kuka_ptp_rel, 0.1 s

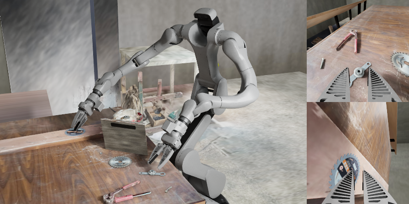R joints -53 -52 -28 -74 -37 11 19, 561 -359 58, 79 21 -58, 56 15 82, 24. L joints 68 37 17 -108 -58 42 35, 487 262 50, 76 1 -65, 2 -100 0, 55. Base. Camera 1485 1344 903, -63 -69 -34, -74 67 0

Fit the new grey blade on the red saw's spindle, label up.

R: PTP_REL {A1 0.29, A2 0.32, A3 -0.27, A4 0.82, A5 -0.25, A6 0.31, A7 -0.48}
R: GRIP(23.3)
L: PTP_REL {A1 -0.87, A2 0.20, A3 0.61, A4 1.30, A5 0.45, A6 -0.21, A7 -1.56}
L: GRIP(26.1)
